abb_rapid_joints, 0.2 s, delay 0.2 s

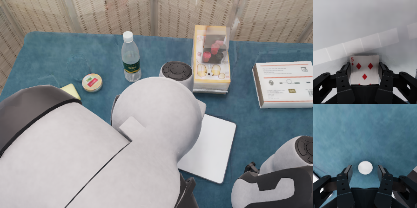R joints -23 0 23 -173 4 173 3, 294 -254 26, -1 1 -100, -79 -62 1, 49. L joints -61 29 30 -130 -32 152 54, 466 9 21, 0 0 -100, -97 25 0, 50. Camera 90 18 832, 50 5 -86, 10 -99 0
T_ROB_R: MoveAbsJ [-23.2,0.5,23.1,-173.2,3.9,172.7,2.8], vmax, fine, tool0;
T_ROB_R: g_MoveTo 48.7;
T_ROB_L: MoveAbsJ [-60.7,28.5,30.4,-130.5,-31.5,152.1,54.2], vmax, fine, tool0;
T_ROB_L: g_MoveTo 49.5;

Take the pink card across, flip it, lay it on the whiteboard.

T_ROB_R: MoveAbsJ [-23.4,0.8,22.9,-173.1,3.3,172.9,3.2], vmax, fine, tool0;
T_ROB_R: g_MoveTo 8.7;
T_ROB_L: g_MoveTo 85.0;
